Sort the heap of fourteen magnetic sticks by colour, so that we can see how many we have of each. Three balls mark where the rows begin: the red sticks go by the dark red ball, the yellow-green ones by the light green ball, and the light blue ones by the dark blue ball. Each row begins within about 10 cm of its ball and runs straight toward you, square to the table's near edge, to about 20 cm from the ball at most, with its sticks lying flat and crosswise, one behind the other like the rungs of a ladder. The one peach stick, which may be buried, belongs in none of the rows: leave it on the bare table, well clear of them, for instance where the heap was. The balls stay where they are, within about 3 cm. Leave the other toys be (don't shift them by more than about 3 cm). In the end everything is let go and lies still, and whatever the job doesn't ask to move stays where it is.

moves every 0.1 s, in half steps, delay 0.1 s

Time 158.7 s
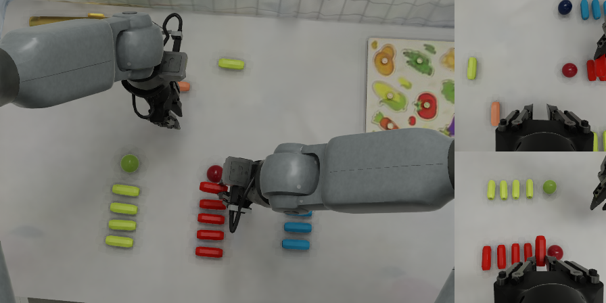C576 R496814304464593509513496599018e590681292 L479813342520597488489490401027e417679309

R485510343490494501490e477518516 L559500632512498495500e553568516
R486518347490496501490e463526523 L561500630510496495500
R493546396494496498490 L551500609508498497500
R496570438494496500490 L540502593508498497500e562564504
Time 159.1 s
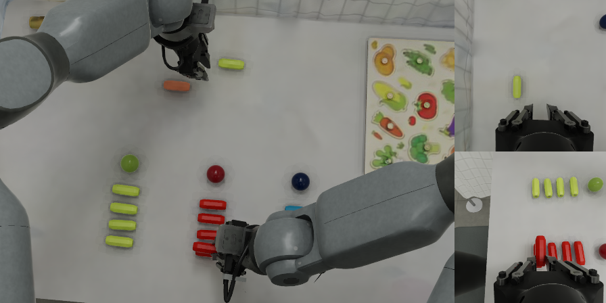C576 R493817277463593504511500599018e587685294 L492814366523597494487496401027e429690313

R503552480 L514502555e528544500
R505522490e486510507 L503502522
Re490496505
hold
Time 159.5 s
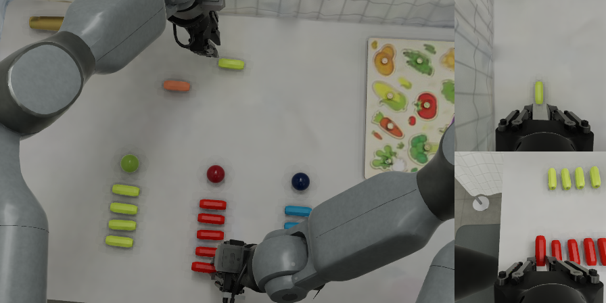C576 R492824272463593502510502599018e584692296 L495814376524597497488500401027e436697313

hold
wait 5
R500512500 L520528497
R500524500 L542556495
R500528500 L540574491
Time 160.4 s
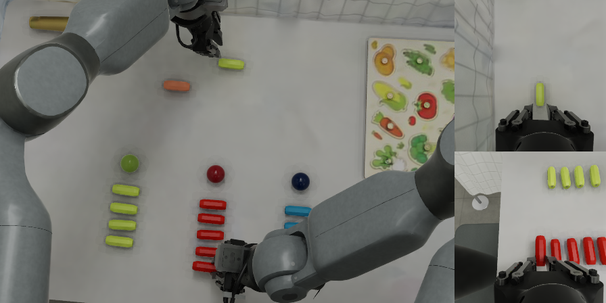C576 R493826272463593502510502599018e583692296 L497817375524597496488499401027e438700313

R500524498 L522572499
R500520498 L501554508e523566484
R500516496 L494538506e513552487
R500510496 L500516504
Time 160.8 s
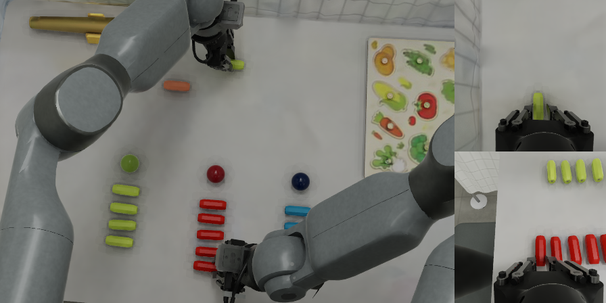C576 R493830273463593503510501599018e582695297 L502830374523597496488499401027e446712311

R498504496 L498504504
hold
hold
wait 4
R500500500502500500514 L500500502500500500473
